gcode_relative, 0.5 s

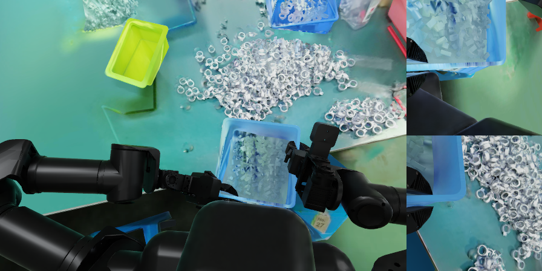R 324 -158 133, 58 3 -81, -15 -98 -14, 16. L 167 30 134, -13 -69 -72, -98 19 0, 14. Camera 129 3 909, 28 15 -95, 5 -99 -14

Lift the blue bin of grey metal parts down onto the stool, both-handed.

T1 G91 G1 X-54.1 Y-99.9 Z-27.8 A0.3 B0.3 C-5.4 S0.0
T2 G91 G1 X-34.8 Y-85.1 Z-27.4 A-0.1 B0.0 C-5.6 S0.0
